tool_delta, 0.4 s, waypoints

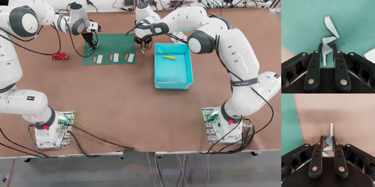R 2 1014 896, 1 100 0, 100 -1 0, 20. L -390 1009 886, 0 100 0, 75 0 -66, 20. Camera 1028, -2 90 43, 100 2 0

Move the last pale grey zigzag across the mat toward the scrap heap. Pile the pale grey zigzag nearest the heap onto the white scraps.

R506521411500500500480 L540546442500500490480
